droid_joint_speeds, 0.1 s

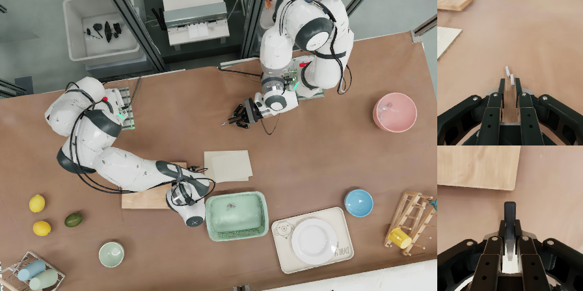R joints 33 33 7 -106 18 109 119, 340 -137 64, -57 0 -82, -82 1 57, 12. L joints -121 27 45 -163 -165 114 160, 127 99 27, 6 -86 -51, -100 -7 -1, 16. Camera 344 -4 1380, -7 1 -100, 18 98 0

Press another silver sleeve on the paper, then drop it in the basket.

[0.00, 0.00, 0.00, 0.00, 0.00, 0.00, 0.00, 1.00, -0.08, 0.03, 0.05, 0.00, -0.02, 0.00, -0.04, 0.82]
